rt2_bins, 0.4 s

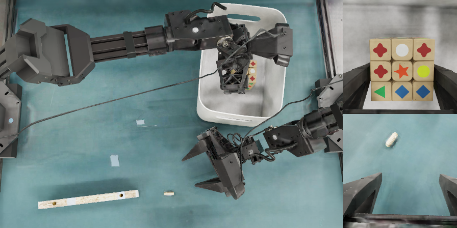R -135 -49 44, -30 82 -49, 88 43 19, 61. L 100 -174 72, -6 -36 -93, -99 12 1, 56. Camera -169 -9 810, 22 1 -97, -2 -100 -1

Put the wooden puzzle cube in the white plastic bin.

0 128 128 128 128 128 128 0 128 127 111 128 128 128 88
